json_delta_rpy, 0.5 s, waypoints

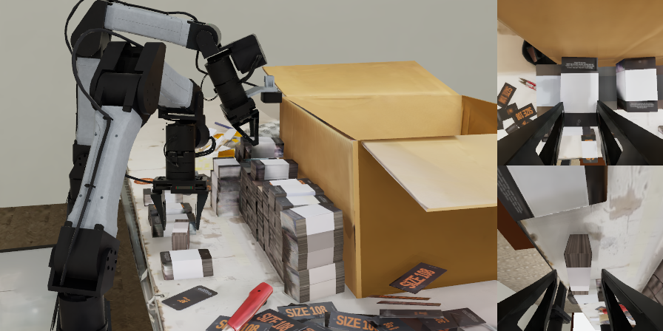R 186 25 56, -4 -15 -99, 98 -21 -1, 63. L 375 213 178, 41 -1 -91, -3 -100 0, 46. Camera 34 -1218 508, 22 94 -26, 97 -23 0

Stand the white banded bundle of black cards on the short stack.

{"right": {"position": {"x": 2.2, "y": 6.1, "z": -14.0}, "rotation": {"roll": 0.9, "pitch": -0.7, "yaw": 0.5}}, "left": {"position": {"x": -3.3, "y": 1.0, "z": 21.6}, "rotation": {"roll": 0.4, "pitch": -0.7, "yaw": 0.0}, "grip": 0.30}}
